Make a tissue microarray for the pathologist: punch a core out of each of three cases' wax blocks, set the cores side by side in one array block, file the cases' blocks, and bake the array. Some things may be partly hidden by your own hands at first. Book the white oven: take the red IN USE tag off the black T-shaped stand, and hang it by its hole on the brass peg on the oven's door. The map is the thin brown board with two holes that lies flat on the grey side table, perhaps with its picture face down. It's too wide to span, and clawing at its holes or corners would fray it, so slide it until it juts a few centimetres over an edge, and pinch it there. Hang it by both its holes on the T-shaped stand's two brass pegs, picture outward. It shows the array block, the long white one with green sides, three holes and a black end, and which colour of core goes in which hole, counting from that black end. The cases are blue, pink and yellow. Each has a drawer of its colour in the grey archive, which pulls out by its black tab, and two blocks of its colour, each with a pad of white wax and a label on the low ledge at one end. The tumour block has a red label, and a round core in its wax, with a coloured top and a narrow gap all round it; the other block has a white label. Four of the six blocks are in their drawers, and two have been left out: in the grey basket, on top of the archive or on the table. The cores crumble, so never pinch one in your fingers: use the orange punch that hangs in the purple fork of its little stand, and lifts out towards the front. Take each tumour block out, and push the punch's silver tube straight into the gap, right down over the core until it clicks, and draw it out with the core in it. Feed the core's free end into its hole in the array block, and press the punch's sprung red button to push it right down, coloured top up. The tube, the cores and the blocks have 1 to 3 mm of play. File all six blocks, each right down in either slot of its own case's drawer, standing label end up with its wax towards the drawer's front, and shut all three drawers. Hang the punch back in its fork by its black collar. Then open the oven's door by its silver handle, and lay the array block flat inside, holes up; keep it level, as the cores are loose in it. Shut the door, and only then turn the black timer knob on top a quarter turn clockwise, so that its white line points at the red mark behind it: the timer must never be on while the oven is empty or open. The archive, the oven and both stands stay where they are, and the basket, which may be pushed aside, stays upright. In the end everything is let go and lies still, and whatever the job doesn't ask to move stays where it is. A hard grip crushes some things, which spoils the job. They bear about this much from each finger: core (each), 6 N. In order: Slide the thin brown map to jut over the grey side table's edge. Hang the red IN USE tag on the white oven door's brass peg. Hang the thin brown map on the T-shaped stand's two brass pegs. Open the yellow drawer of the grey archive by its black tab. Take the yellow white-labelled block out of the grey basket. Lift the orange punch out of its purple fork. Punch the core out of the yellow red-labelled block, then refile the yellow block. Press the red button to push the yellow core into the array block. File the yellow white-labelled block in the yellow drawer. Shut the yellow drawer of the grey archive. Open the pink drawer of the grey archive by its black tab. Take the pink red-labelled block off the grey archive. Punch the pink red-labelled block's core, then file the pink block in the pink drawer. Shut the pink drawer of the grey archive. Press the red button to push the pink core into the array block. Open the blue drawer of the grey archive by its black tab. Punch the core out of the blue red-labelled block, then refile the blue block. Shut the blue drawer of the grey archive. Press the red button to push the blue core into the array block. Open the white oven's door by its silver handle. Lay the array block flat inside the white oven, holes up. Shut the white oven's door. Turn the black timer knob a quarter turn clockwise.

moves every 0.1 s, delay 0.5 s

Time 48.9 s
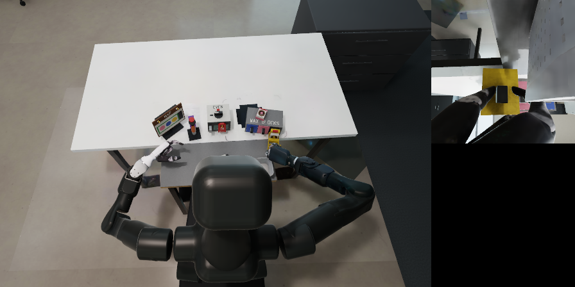C562 R567783390504559580400497507023e625723314 L456761376594529484527461588051e399761298

R515472508499503500518 L556491492520520520500e531485544
R516482512499504499505 L558492491521520520500e536483545
R510491509 L561494490521519519500
R504495505 L561496490522518520500
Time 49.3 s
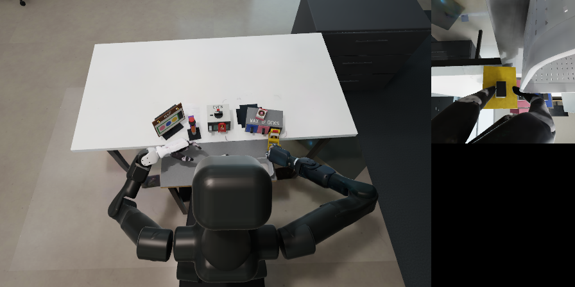C562 R566780386504561579400497508032e626721312 L475759373574559468562458566051e404758312

R500497502 L563499490524516519500
R499498501 L564502489524516518500
R499498501 L561508488522514516500e550474530
L557512489520511515500e549475524
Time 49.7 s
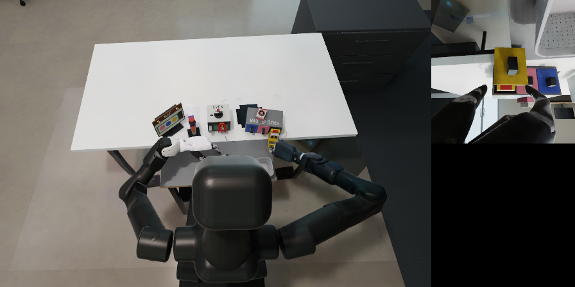C562 R571772388508563577401498512055e628714310 L495759370544585472587468536051e415753327

L548520490516508511500
L544526489510507506500
L532532491504504503500
L521536492e515505498
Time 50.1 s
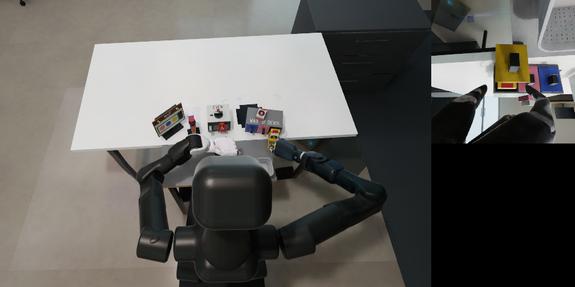C562 R571771389508563577401498512055e628714311 L518762367513599495599487511051e432746340

L510524494e505501499
L501511499
hold
hold
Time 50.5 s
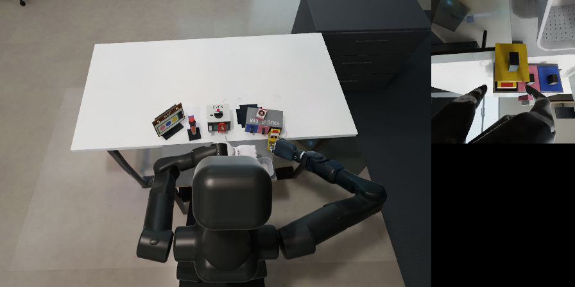C562 R571771389508563577401497512055e628714311 L535770365500599515600500500051e448742346

hold
L502506501
L502511501500500499500
L502511499
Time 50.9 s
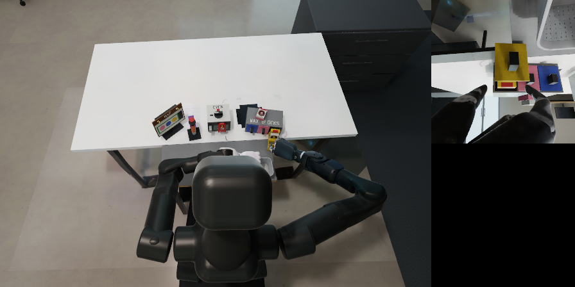C562 R571771389508563577401497512055e628714311 L539779362498599514600502499051e451744345

L501511499e499495503
L501510499e498493504
L498510501
L498507504
L498508503
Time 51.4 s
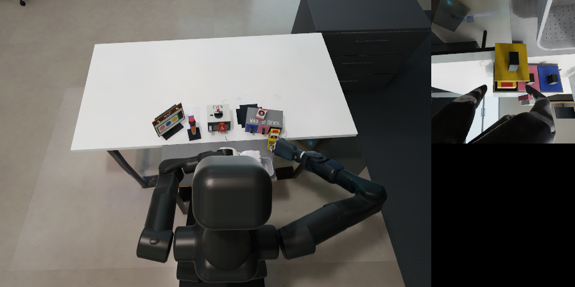C562 R571771389508563577401497512055e628714311 L539779364500599515600500500051e451744345

L498509502
L499507500e499493504
L499504499e499492504
L497503501
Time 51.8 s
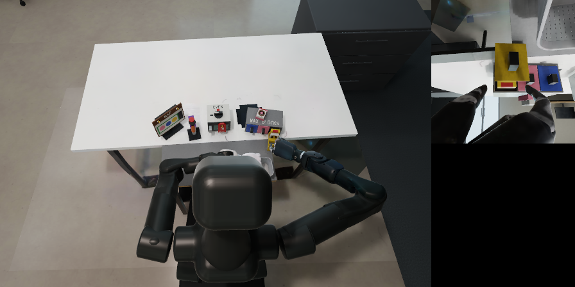C562 R571771389508563577401497512055e628714311 L540783363500599514600500498051e452744345

L499499503
hold
hold
hold
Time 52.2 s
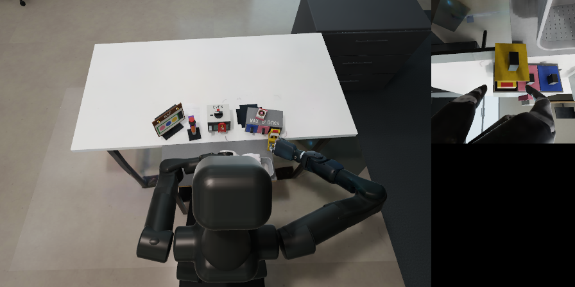C562 R571771389508563577401497512055e628714311 L540786363500599513600500498051e452744345

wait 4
L500500500500500500460
L500500500500500500460
L500500500500500500464
L500500500500500500464
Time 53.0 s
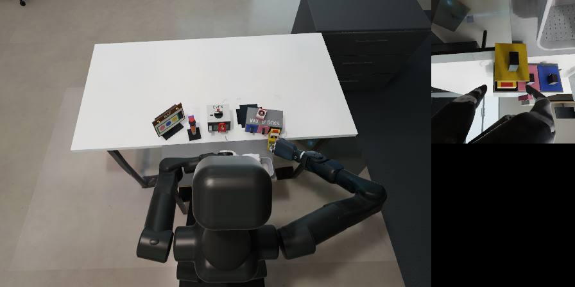C562 R571771389508563577401497512055e628714311 L540786363500599514600500498051e451742346

L500500500500500500464
L500483502
L499466504
L498453507
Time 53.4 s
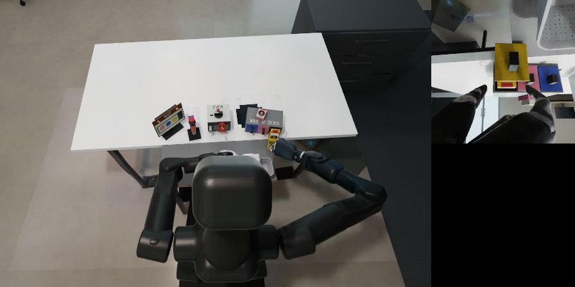C562 R571771389508563577401497512055e628714311 L540787363500599514600500498041e451742346

L497450508
L486464508502497499490
L475478509502494499490
L460488510501487500490
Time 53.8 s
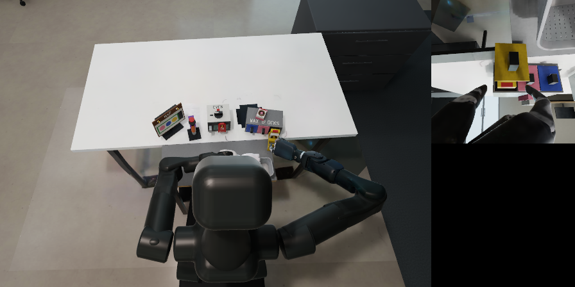C562 R571771389508563577401497512055e628714311 L540784363499599512600501499041e451741346

L451493512500482501490
L446497511500478500490
L444501511500475500490
L443507508499475500490
